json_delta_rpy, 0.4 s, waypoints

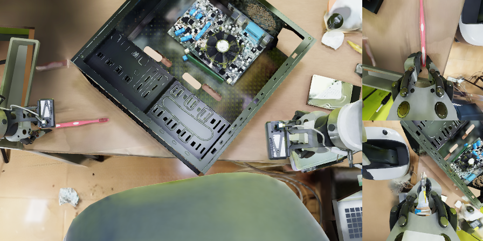R 280 -227 234, 9 51 -86, 100 -6 6, 10. L 413 317 15, 6 -48 -87, -100 3 -8, 9. Camera 184 -6 1103, 18 -2 -98, -13 -99 0

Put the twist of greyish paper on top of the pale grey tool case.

{"right": {"position": {"x": -20.7, "y": -127.4, "z": -111.5}, "rotation": {"roll": -1.2, "pitch": 1.2, "yaw": 6.0}, "grip": 0.02}, "left": {"position": {"x": 1.1, "y": -0.4, "z": 0.6}, "rotation": {"roll": -0.2, "pitch": -0.2, "yaw": 0.2}, "grip": 0.00}}
